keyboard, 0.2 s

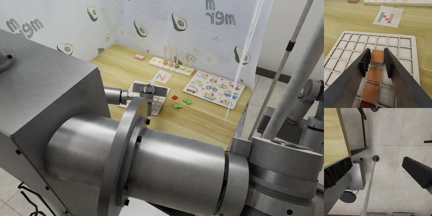R 405 730 491, 0 100 4, 87 2 -50, 96. L -60 856 948, 2 68 73, 99 11 -13, 25. Camera 890, -1 72 69, 100 1 0

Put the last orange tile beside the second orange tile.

L> x11
